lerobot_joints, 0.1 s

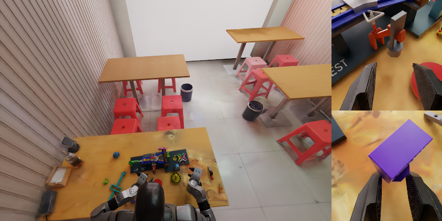R joints 4 -37 -8 -35 85 43 -68, 243 -266 39, 61 -36 -71, -50 -87 1, 24. L joints -17 65 -40 -42 -59 24 22, 248 54 65, 67 -55 -50, -63 -77 0, 41. Camera -74 -67 1085, 67 -2 -74, -6 -100 -3
{"right_j1.pos": 4.1, "right_j2.pos": -36.9, "right_j3.pos": -7.8, "right_j4.pos": -34.6, "right_j5.pos": 84.7, "right_j6.pos": 43.4, "right_j7.pos": -68.5, "right_grip.pos": 29, "left_j1.pos": -17.2, "left_j2.pos": 65.5, "left_j3.pos": -40.3, "left_j4.pos": -42.0, "left_j5.pos": -59.4, "left_j6.pos": 24.2, "left_j7.pos": 21.5, "left_grip.pos": 50}

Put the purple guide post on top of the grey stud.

{"right_j1.pos": 3.0, "right_j2.pos": -38.3, "right_j3.pos": -9.8, "right_j4.pos": -36.3, "right_j5.pos": 90.6, "right_j6.pos": 44.7, "right_j7.pos": -72.6, "right_grip.pos": 13, "left_j1.pos": -17.2, "left_j2.pos": 65.5, "left_j3.pos": -40.3, "left_j4.pos": -42.0, "left_j5.pos": -59.4, "left_j6.pos": 24.2, "left_j7.pos": 21.5, "left_grip.pos": 50}
